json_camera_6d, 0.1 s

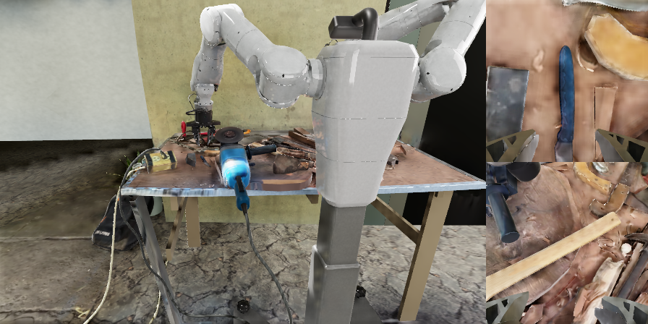R 294 -279 1081, -61 70 39, 11 -41 91, 49. L -180 -87 1197, -7 88 47, 94 -10 32, 36. Camera 402, 0 -94 -33
{"right": {"position": [0.294, -0.279, 1.081], "rotation": [-0.788, -0.592, -0.168, 0.113, -0.407, 0.906], "gripper": 0.049}, "left": {"position": [-0.180, -0.087, 1.197], "rotation": [-0.333, -0.469, 0.818, 0.940, -0.101, 0.324], "gripper": 0.036}}

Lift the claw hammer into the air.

{"right": {"position": [0.294, -0.279, 1.081], "rotation": [-0.788, -0.592, -0.168, 0.114, -0.408, 0.906], "gripper": 0.050}, "left": {"position": [-0.179, -0.090, 1.197], "rotation": [-0.335, -0.474, 0.814, 0.940, -0.113, 0.321], "gripper": 0.038}}
